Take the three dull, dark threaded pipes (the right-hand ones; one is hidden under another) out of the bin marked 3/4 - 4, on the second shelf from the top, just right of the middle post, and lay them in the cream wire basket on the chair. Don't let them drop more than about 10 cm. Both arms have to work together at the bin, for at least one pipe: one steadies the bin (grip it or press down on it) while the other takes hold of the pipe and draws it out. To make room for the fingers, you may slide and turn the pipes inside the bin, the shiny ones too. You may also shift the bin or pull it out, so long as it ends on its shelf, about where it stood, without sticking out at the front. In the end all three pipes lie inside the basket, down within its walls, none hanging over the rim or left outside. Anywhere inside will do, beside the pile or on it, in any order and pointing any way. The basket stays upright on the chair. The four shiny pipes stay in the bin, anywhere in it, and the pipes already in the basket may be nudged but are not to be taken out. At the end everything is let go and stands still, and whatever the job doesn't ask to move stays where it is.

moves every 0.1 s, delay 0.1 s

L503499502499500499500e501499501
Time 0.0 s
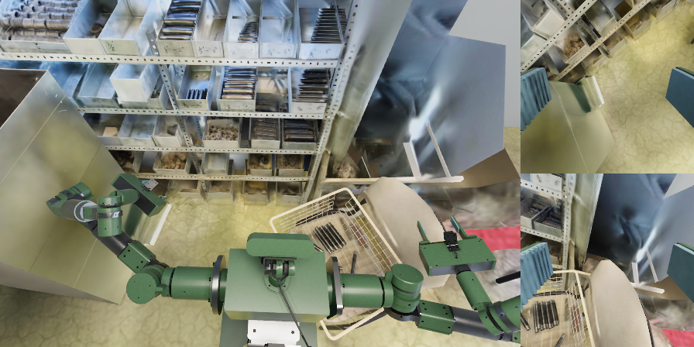C557 R631701337505532595596471505086e699719266 L407722375504583555576533445086e339707355

L512498506497501497500e504495504
L524495513495501494500e507492508
L534493520494500491500e511487511
L542491529493498489500e514484514
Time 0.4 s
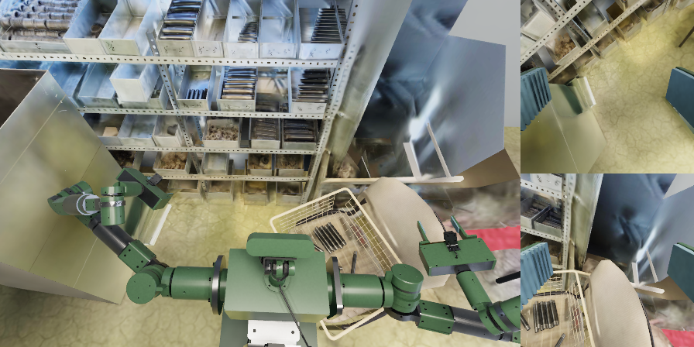C557 R631701337505532595596471505086e699719267 L416720380511586549579522443086e342704357

L548490538491497487500e518481516
L552491549492495486500e521480518
L552493561493492487500e525477519
L549497571495489488500e528476519
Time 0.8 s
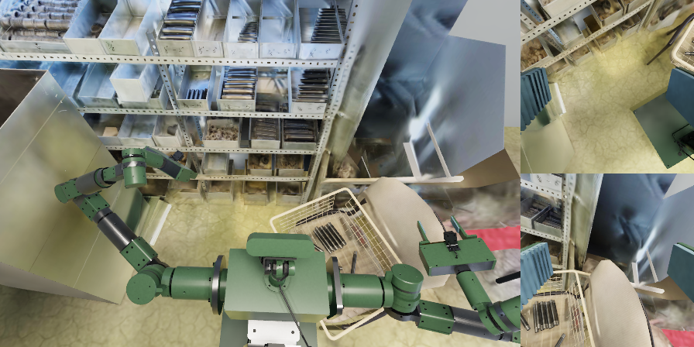C557 R631701337505532595596471505086e699719267 L435717397524588540585501447086e349698363

L543501582498487489500e531476519
L534505591501485491500e533476518
L522507596504484494500e535476517
L509507597508484497500e535477516
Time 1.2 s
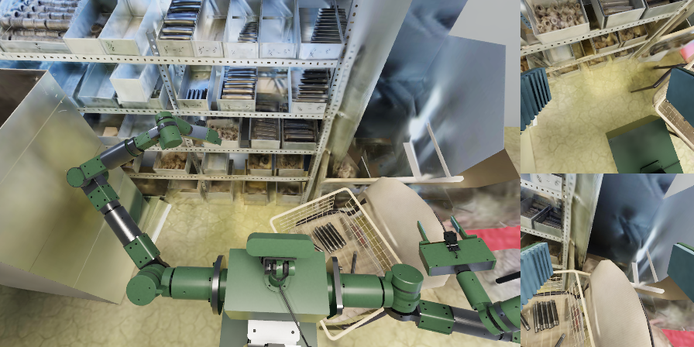C557 R631701337505532595596471505086e699719267 L452718434528585544593486467086e362688370

L497504595511485500500e535479514
L488500587512487502500e533481511
L481495581514488503500e531483510
L478489569514491505500e528486507
